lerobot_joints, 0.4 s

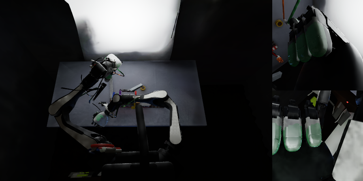R joints -23 -121 87 -121 50 -14, 230 245 51, 2 1 -100, 79 -61 1, 45, tips 29 102 70, 34 33 78, 15 70 -3, 30 67 -19, 44 66 -31. L joints -28 -63 54 22 64 55, 445 159 317, -3 23 -97, 88 -45 -13, 84, tips 1 -131 86, 3 -22 91, 16 -80 19, 36 -79 13, 54 -79 7. Camera -132 25 1203, 46 -3 -89, -1 -100 2
{"right_j1.pos": -22.6, "right_j2.pos": -120.9, "right_j3.pos": 87.2, "right_j4.pos": -120.6, "right_j5.pos": 50.1, "right_j6.pos": -14.1, "right_grip.pos": 47, "right_thumb_x.pos": 29.0, "right_thumb_y.pos": 101.8, "right_thumb_z.pos": 70.0, "right_index_x.pos": 34.2, "right_index_y.pos": 33.2, "right_index_z.pos": 78.0, "right_middle_x.pos": 14.8, "right_middle_y.pos": 69.7, "right_middle_z.pos": -3.2, "right_ring_x.pos": 29.8, "right_ring_y.pos": 66.9, "right_ring_z.pos": -18.8, "right_little_x.pos": 43.9, "right_little_y.pos": 66.1, "right_little_z.pos": -31.4, "left_j1.pos": -28.1, "left_j2.pos": -63.1, "left_j3.pos": 54.2, "left_j4.pos": 22.4, "left_j5.pos": 63.5, "left_j6.pos": 54.9, "left_grip.pos": 86, "left_thumb_x.pos": 1.5, "left_thumb_y.pos": -131.0, "left_thumb_z.pos": 85.9, "left_index_x.pos": 2.6, "left_index_y.pos": -22.4, "left_index_z.pos": 91.4, "left_middle_x.pos": 16.0, "left_middle_y.pos": -79.5, "left_middle_z.pos": 19.4, "left_ring_x.pos": 36.0, "left_ring_y.pos": -78.9, "left_ring_z.pos": 13.2, "left_little_x.pos": 54.0, "left_little_y.pos": -79.4, "left_little_z.pos": 7.2}

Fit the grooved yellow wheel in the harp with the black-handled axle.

{"right_j1.pos": -22.7, "right_j2.pos": -129.5, "right_j3.pos": 96.4, "right_j4.pos": -120.5, "right_j5.pos": 54.8, "right_j6.pos": -15.5, "right_grip.pos": 44, "right_thumb_x.pos": 29.0, "right_thumb_y.pos": 102.0, "right_thumb_z.pos": 70.0, "right_index_x.pos": 34.2, "right_index_y.pos": 33.0, "right_index_z.pos": 78.0, "right_middle_x.pos": 14.8, "right_middle_y.pos": 69.7, "right_middle_z.pos": -3.2, "right_ring_x.pos": 29.9, "right_ring_y.pos": 66.9, "right_ring_z.pos": -18.7, "right_little_x.pos": 44.0, "right_little_y.pos": 66.2, "right_little_z.pos": -31.4, "left_j1.pos": -28.1, "left_j2.pos": -63.1, "left_j3.pos": 54.2, "left_j4.pos": 22.4, "left_j5.pos": 63.5, "left_j6.pos": 54.9, "left_grip.pos": 91, "left_thumb_x.pos": 1.5, "left_thumb_y.pos": -130.8, "left_thumb_z.pos": 85.9, "left_index_x.pos": 2.6, "left_index_y.pos": -22.4, "left_index_z.pos": 91.4, "left_middle_x.pos": 16.0, "left_middle_y.pos": -79.5, "left_middle_z.pos": 19.4, "left_ring_x.pos": 35.9, "left_ring_y.pos": -78.9, "left_ring_z.pos": 13.2, "left_little_x.pos": 54.0, "left_little_y.pos": -79.4, "left_little_z.pos": 7.2}
